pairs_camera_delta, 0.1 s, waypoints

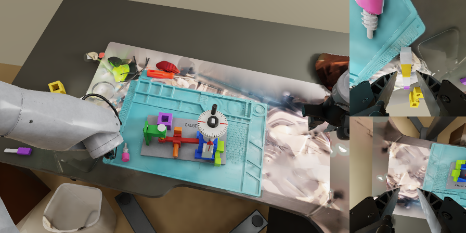R 360 31 690, 0 46 89, -100 -8 5, 36. L -238 48 837, -26 7 96, -82 50 -26, 41. Camera 790, 0 -48 -88

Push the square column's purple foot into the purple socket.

R: position x=+0 y=+1 z=+0 rotation rx=-0.5 ry=+0.1 rz=+0.1 grip=+1 | L: position x=-4 y=-1 z=+14 rotation rx=+0.3 ry=-0.7 rz=+0.5 grip=-1
